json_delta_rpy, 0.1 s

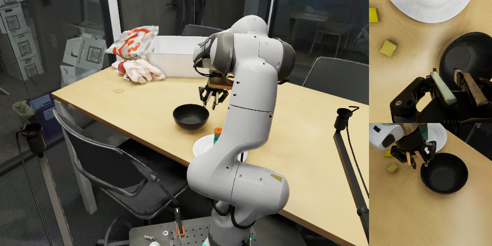R 646 -69 101, 1 21 -98, 2 98 21, 39. Camera -515 197 842, 81 -11 -57, -13 -99 -1

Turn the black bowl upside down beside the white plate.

{}
